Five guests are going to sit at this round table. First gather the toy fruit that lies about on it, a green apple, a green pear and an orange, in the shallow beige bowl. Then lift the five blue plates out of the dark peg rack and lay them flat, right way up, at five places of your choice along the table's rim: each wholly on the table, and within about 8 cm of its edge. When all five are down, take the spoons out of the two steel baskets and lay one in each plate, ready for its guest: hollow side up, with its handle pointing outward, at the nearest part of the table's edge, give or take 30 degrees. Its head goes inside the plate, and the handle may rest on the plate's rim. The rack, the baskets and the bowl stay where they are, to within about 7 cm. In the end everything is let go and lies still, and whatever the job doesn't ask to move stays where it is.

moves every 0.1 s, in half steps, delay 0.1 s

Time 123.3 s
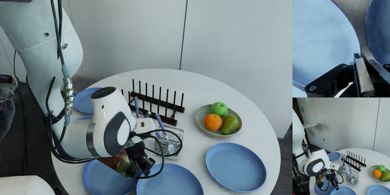C536 R501668361532595495427527563005e439511329

R554524537505506493495
R553524534502506494495
R551524533502506494495
R551522533502506494495
R551518533502506494495
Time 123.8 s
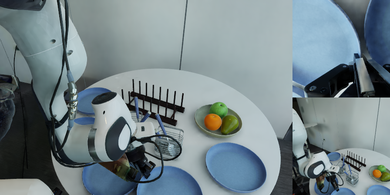C536 R502672361532595496428527564005e440515332

R551512533502506494495
R551508533502506494495
R551506533502506494495
R552504531502504494495
R550506531502504494495
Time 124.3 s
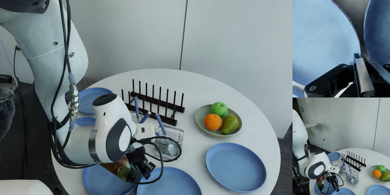C536 R502673361532595496429527565005e441516334

R546504531
R534502528
R518500524
R505498515
R498496506
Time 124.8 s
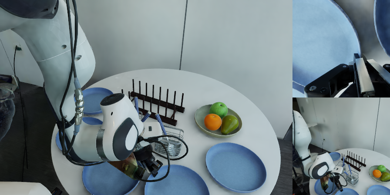C536 R509674365534594497430528566005e442519336

R494496500
R495496496
R495496496
R495494496
R494494498
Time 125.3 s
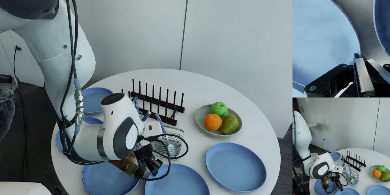C536 R509675365534594496430528566005e442519336

R496494499
R496494499
R496494499
R496494499
R496496499
R497498497
R498498495
R498500495
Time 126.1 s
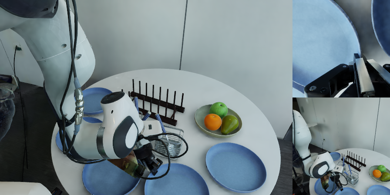C536 R508674365534594496430528566005e442519336

hold
hold
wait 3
R504502501
R502504501
R502504501500500500517
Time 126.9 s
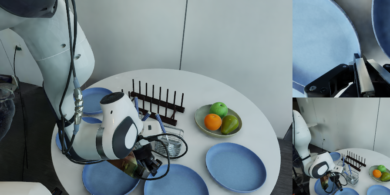C536 R508674365534594496430528566005e442518336

R502506501500500500517
R493482502500500500516
R484458502500500500506
R468420515497494501514
R451390526492488503514
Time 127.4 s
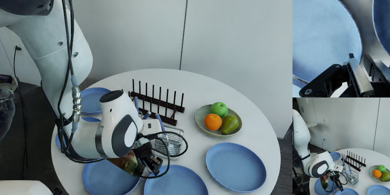C536 R508670366535594496430529565025e439515332

R440376549487480506511
R435372567484474509500
R440380586481468510500
R454384600480466507500
R468386614481466505500
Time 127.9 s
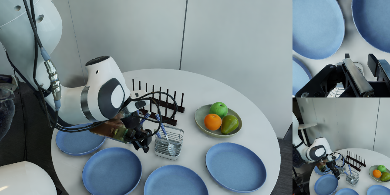C536 R495649377531595492419531550037e432503318

R477388622480466501500
R482392628481466499500
R481398635480464496500
R485416625483468495500
R490434617483472495500
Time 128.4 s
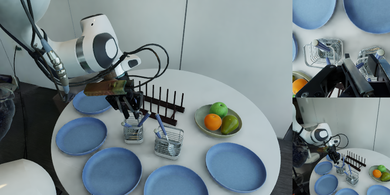C536 R488631395528595488410531530037e434500313

R497450606485478494500
R506474582488484493500
R505484586488486493500
R500490586487486495500
R499492590487486495500
